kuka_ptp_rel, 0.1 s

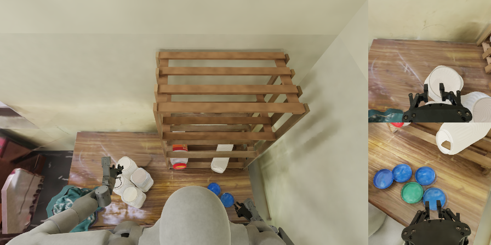R joints -63 36 9 -102 15 -11 23, 162 -293 170, 61 42 -67, 57 -82 0, 15. L joints 51 91 4 -112 -88 -15 26, 370 432 284, 76 10 -65, 12 -99 -1, 24. Camera 43 40 1412, 49 -1 -87, -1 -100 1

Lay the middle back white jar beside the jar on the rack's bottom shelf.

L: PTP_REL {A1 -7.50, A2 -1.08, A3 6.91, A4 0.25, A5 0.33, A6 1.11, A7 -0.39}
L: GRIP(24.1)
